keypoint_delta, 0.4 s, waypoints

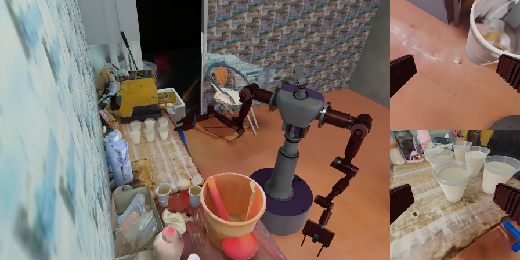R -145 1113 1681, -91 41 11, 13 2 99, 92. L 715 1504 890, -37 81 -45, -78 -1 63, 92. Base. Head -55 40. Camera 1240, 0 56 83, 100 0 0

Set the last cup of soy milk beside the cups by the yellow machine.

done
